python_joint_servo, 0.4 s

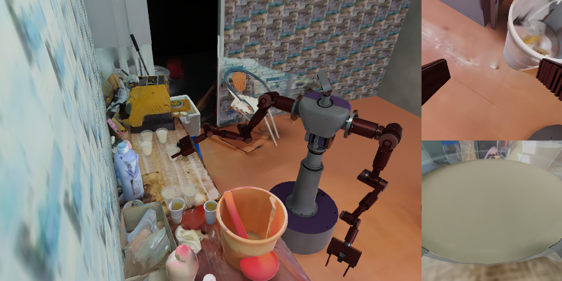R joints 119 -64 -57 -91 8 50 8, 606 -797 60, 71 -56 -43, -62 -79 0, 72. L joints 74 89 -77 -82 9 46 -17, 522 394 -263, 58 -1 -81, -1 -100 1, 92. Base. Head -55 40. Camera 1664 385 1240, -65 -51 -56, -62 78 0
right.servo_j([2.071, -1.121, -1.002, -1.588, 0.147, 0.875, 0.134])
right.gripper.move(0.072)
left.servo_j([1.300, 1.553, -1.344, -1.436, 0.155, 0.796, -0.297])
left.gripper.move(0.092)
base.move(0.000, 0.000, 0.000)
head.move(-0.964, 0.700)

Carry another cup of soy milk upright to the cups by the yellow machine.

right.servo_j([2.140, -1.043, -0.925, -1.414, 0.111, 0.831, 0.151])
right.gripper.move(0.069)
head.move(-0.963, 0.699)
